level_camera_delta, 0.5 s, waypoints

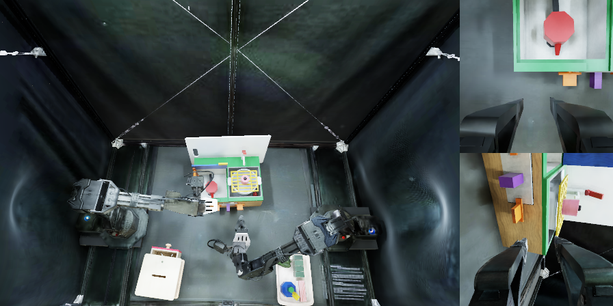R 70 1118 226, -3 34 94, -1 -94 34, 29. L -102 1069 269, 0 96 29, 100 -1 4, 29. Camera 1239, 2 90 44, 100 -2 0

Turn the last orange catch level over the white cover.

done
